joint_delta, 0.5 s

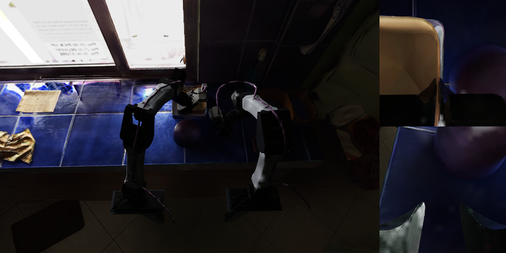R joints 7 108 71 -62 -54 -99, 291 -95 81, -19 80 -57, 98 22 -2, 47. L joints -22 121 98 -47 32 61, 408 16 89, 7 -60 -80, -100 -4 -5, 3. Camera -175 18 983, 48 0 -88, -2 -100 -1

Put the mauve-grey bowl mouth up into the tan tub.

R500500500500500500501 L500499506494500500513
